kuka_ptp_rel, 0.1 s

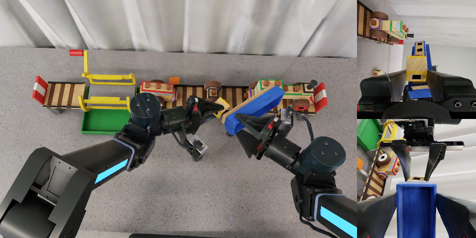R joints -4 93 21 58 -54 89, 341 -132 260, 63 76 -16, 24 1 97, 52. L joints -27 119 55 50 47 98, 379 -88 250, 24 -96 -15, 9 -14 99, 31. Camera 150 3 845, 33 1 -94, -1 -100 -1

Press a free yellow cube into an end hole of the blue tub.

R: PTP_REL {A1 0.01, A2 -0.10, A3 0.07, A4 -0.48, A5 0.34, A6 -0.22}
R: GRIP(11.3)
L: PTP_REL {A1 0.15, A2 -0.63, A3 -0.10, A4 -0.52, A5 0.23, A6 0.06}
L: GRIP(0.0)
